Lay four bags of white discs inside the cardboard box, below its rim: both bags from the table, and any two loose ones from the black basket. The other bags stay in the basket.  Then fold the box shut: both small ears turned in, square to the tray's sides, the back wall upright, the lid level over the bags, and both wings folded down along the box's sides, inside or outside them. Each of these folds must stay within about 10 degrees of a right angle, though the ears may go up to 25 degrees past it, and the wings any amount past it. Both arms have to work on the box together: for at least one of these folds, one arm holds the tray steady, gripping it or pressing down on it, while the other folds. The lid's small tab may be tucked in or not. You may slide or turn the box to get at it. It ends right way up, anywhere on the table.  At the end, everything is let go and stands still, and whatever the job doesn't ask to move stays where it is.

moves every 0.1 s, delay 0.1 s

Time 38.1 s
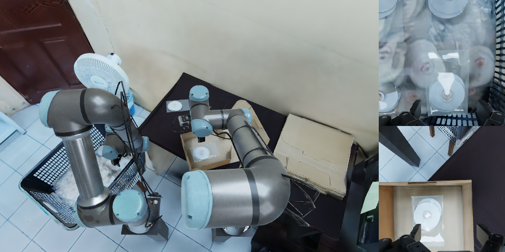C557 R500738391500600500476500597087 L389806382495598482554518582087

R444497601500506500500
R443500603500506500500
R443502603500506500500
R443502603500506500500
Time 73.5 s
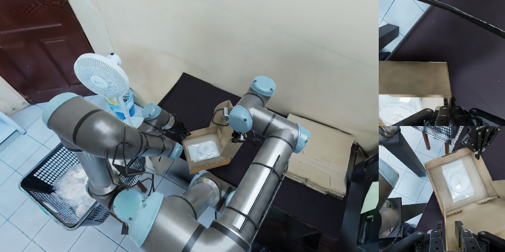C557 R540706364487599496510505599024 L490754399552585514473500596003

hold
R502485501 L500500500500500501528
R504470502 L500499500500500501528
R517458514502492497476 L500499500500500500528
R530450525503483494476 L500499500501500500528
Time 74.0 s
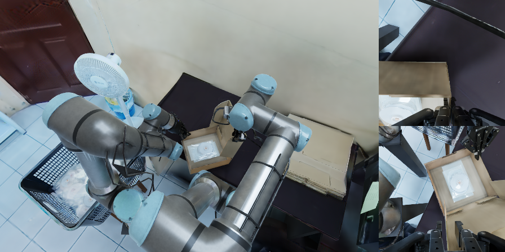C557 R540703364486599496509505599024 L490755399551585514473500596008

R542470545505472490476 L492484498501500500518
R550491561507463487490 L484470495
R528521564506468489485 L463452489499501502540
R505544562505476492500 L445437485498501505540
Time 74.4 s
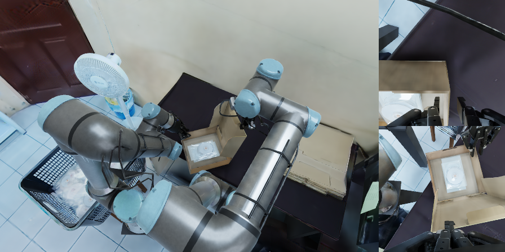C557 R549695373494600497490502599000 L488751399551585514473499596031

R468542543503486495500 L425434481497503510540
R439534524501492498500 L410435478496504515540
R420525505500496499500 L401440476495505519540
R409520492 L396444475494506521531
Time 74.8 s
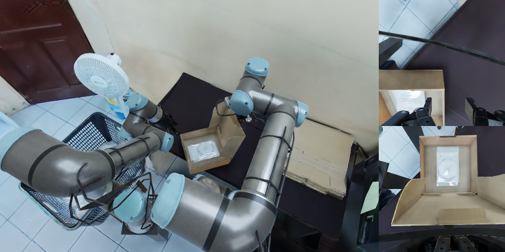C557 R545704385499600500475500597000 L472737396545589512475499597063

R407526482 L407453477494505519517
R408532477 L419460479495505516516
R414544475 L444472485496503511508
R419554475 L465483490498502507500
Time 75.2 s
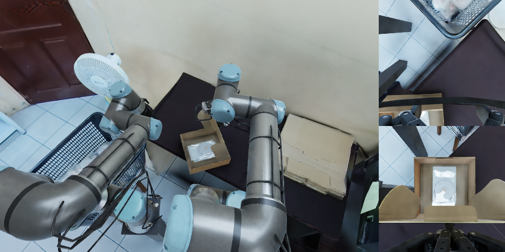C557 R523710383500600499473500596000 L449725392530595507480499598087

R429567477 L481491494499501504500
R437576479 L491496497
R449580482 L496498499
R459582485 L498499500
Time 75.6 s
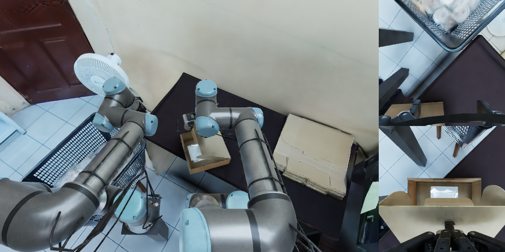C557 R505724378500600500473500596000 L443722390526597505481500598087

R472572489
R481562492
R489543494
R494527496
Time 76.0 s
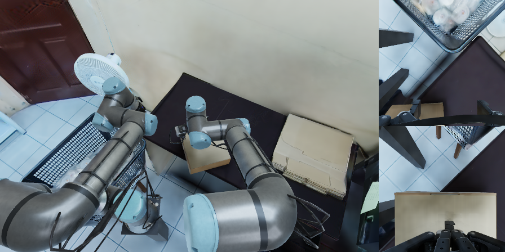C557 R498742376500600500473500596000 L442721390525597505481500598087

R497515497
R499507498
R499504499
R499502499
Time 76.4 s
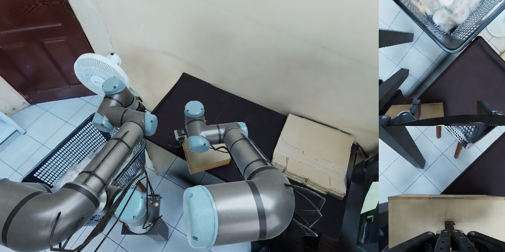C557 R497747375500600500473500596000 L442721390525597505481499598087

hold
hold
hold
hold
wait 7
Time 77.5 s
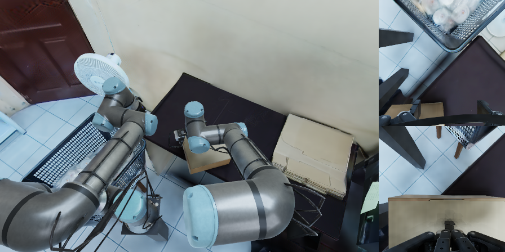C557 R496747375500600500473500596000 L443721390525597505481500598087

hold
R503487501
R505474501
R515453504500501500540
R524436507500501500540
R536427510500500500540
R544422513500500500540
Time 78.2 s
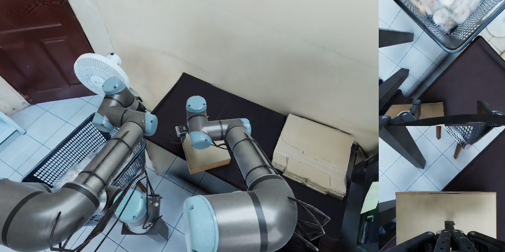C557 R499737376500600500474500596005 L443721390525597505481500598087

R542432512500500500540
R538442510500500500540
R527461506500500500540
R517475504500500500540
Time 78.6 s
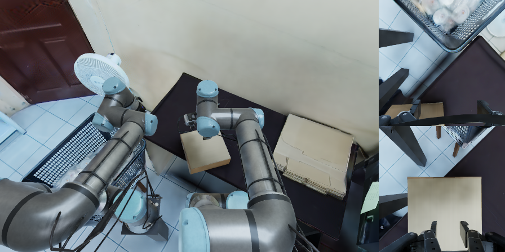C557 R509721379500600500474500596043 L443721390525597505481500598087

R510487502500500500540
R505494501500500500529
R502497500500500500515
R501499500500500500508
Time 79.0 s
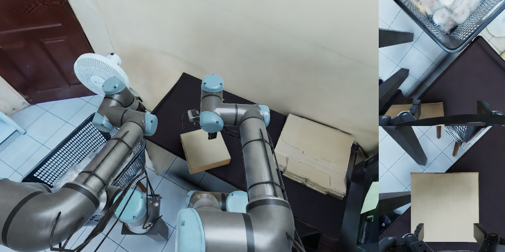C557 R512716380500600500474500596081 L443721390525597505481500598087

R501500500500500500505
hold
hold
hold
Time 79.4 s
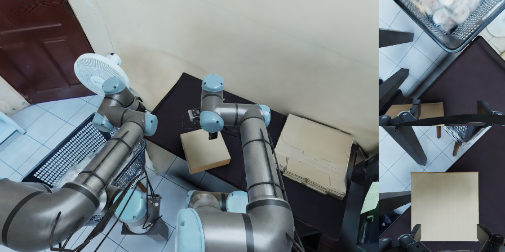C557 R513716380500600500474500596087 L443721390525597505481500598087

hold
hold
hold
hold
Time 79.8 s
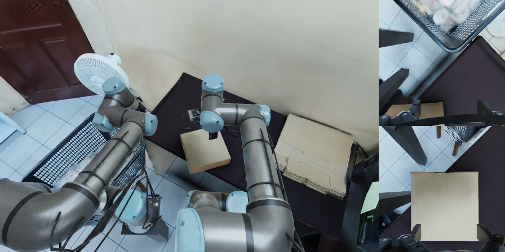C557 R513716380500600500474500596087 L443721390525597505481500598087

hold
hold
hold
hold
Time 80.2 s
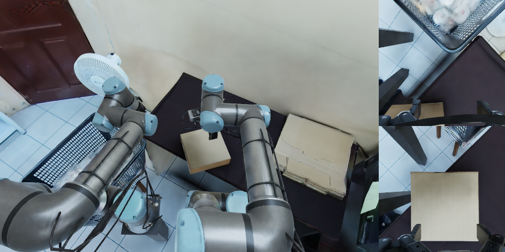C557 R513716380500600500474500596087 L443721390525597505481500598087

hold
hold
hold
hold
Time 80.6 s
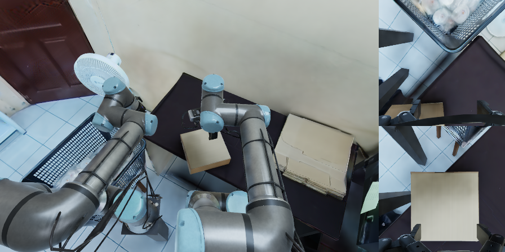C557 R513716380500600500474500596087 L443721390525597505481500598087

done
